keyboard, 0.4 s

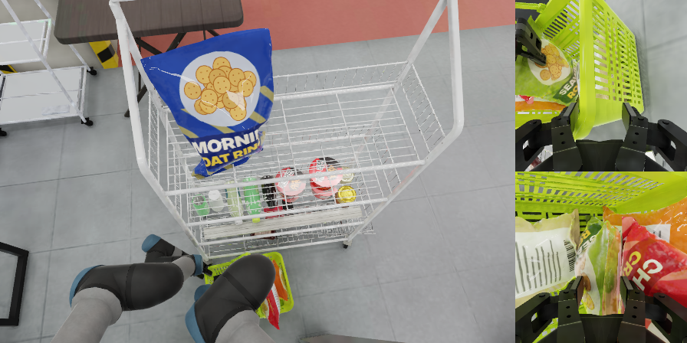R -36 1460 123, 50 86 11, 84 -51 17, 42. L -222 1489 201, 69 65 -33, -71 70 -11, 50. Camera 1651, 0 91 42, 100 -1 0

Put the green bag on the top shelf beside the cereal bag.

R> d1 f5 w1 L> x1
